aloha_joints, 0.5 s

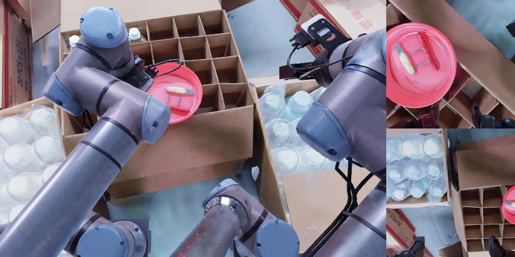R joints 45 -127 110 -94 -71 -41, 370 -274 770, 48 0 -88, -2 100 -1, 88. L joints 60 -107 114 -103 -82 -81, 425 169 621, 16 8 -98, -78 62 -8, 49. Camera 36 -1 1291, 36 -2 -93, -3 -100 1
[1.039, -1.863, 1.995, -1.799, -1.428, -1.415, 0.56, 0.789, -2.221, 1.928, -1.641, -1.236, -0.723, 1.00]

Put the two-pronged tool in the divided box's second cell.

[1.039, -1.621, 1.964, -1.912, -1.584, -1.887, 0.33, 0.789, -2.221, 1.928, -1.641, -1.236, -0.723, 1.00]
